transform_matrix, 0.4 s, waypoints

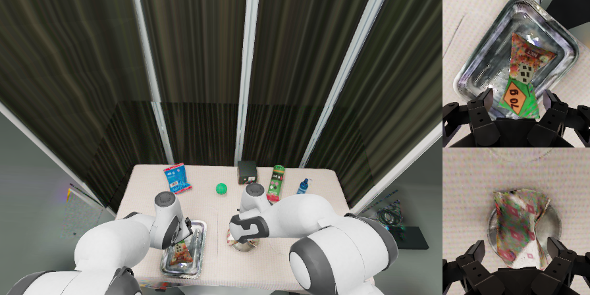R 413 -61 80, -1 1 -100, -100 -5 1, 85. L 326 239 123, 1 0 -100, -63 77 -1, 68. Camera -58 32 1149, 67 5 -74, 9 -100 2
right matrix: 0.053 -0.999 -0.013 0.413 -0.999 -0.053 0.007 -0.061 -0.007 0.013 -1.000 0.080; gripper: 0.085
left matrix: -0.775 -0.632 0.006 0.326 -0.632 0.775 -0.005 0.239 -0.001 -0.007 -1.000 0.123; gripper: 0.068

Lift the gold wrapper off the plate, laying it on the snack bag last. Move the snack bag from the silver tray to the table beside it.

right matrix: 0.053 -0.999 -0.011 0.414 -0.999 -0.053 0.008 -0.060 -0.008 0.011 -1.000 0.081
left matrix: -0.866 -0.500 0.004 0.321 -0.500 0.866 -0.005 0.238 -0.001 -0.006 -1.000 0.085
